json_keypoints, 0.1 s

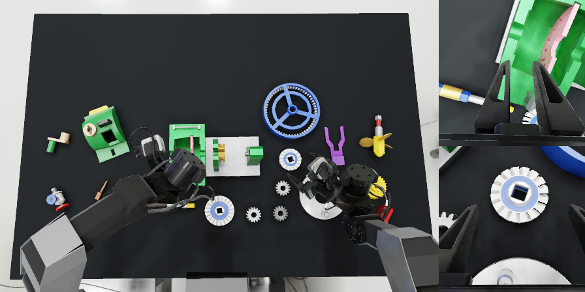R 381 -224 42, 58 51 -64, 67 -74 1, 81. L 374 120 137, 42 5 -91, 32 -94 9, 19. Camera 325 3 853, 14 0 -99, 0 -100 0
{"right": {"points": [311.9, -286.1, 118.0, 347.0, -186.8, 41.2, 415.0, -262.1, 41.9]}, "left": {"points": [323.7, 113.4, 245.9, 380.1, 101.6, 138.9, 367.8, 137.9, 135.4]}}

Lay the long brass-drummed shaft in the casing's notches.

{"right": {"points": [316.2, -283.4, 110.8, 349.0, -183.4, 33.8, 418.4, -258.0, 33.9]}, "left": {"points": [315.8, 129.5, 251.0, 368.8, 122.2, 141.9, 351.2, 156.1, 137.8]}}
